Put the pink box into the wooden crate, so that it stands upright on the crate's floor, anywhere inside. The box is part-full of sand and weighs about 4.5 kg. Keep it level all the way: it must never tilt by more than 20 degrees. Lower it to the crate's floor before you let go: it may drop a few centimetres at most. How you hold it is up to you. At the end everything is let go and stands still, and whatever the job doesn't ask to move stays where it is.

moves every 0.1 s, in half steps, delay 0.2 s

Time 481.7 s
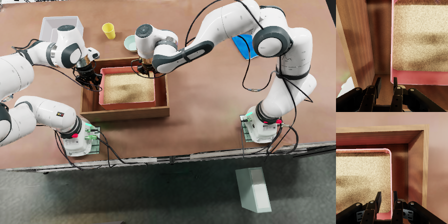C572 R474756388500600499600500505028e586648372 L398755368502595468600500507028e362631291

hold
hold
hold
hold
hold
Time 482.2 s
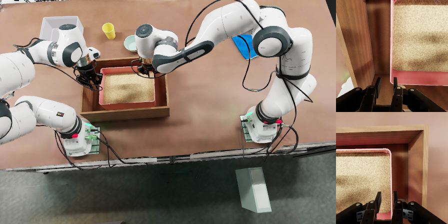C572 R474756388500600500600500505028e586648372 L398755368502594467600500506028e363631293

hold
hold
hold
hold
hold
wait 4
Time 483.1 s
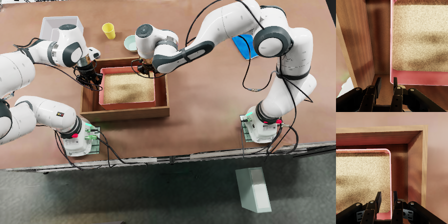C572 R475756388500600500600500505028e586648371 L398755368502594467600501506028e363631293

done
